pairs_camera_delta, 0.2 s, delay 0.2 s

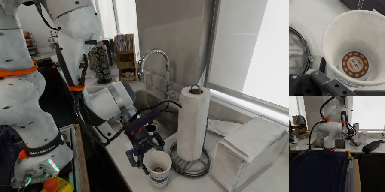R 44 252 524, 53 83 -19, -77 37 -53, 82. Camera 550, -8 -87 -48

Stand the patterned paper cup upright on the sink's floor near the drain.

position x=+5 y=-20 z=-20 rotation rx=-0.2 ry=-0.2 rz=+0.1 grip=-1
